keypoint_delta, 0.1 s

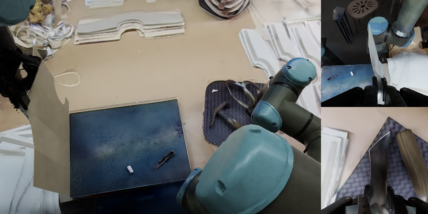R 345 860 301, 0 100 0, -88 0 -47, 31. L -262 434 176, 4 90 -44, -100 0 -10, 9. Camera 899, 0 94 35, 100 0 0

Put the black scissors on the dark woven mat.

R499516500473499485528499514 L500500500509500501491500499
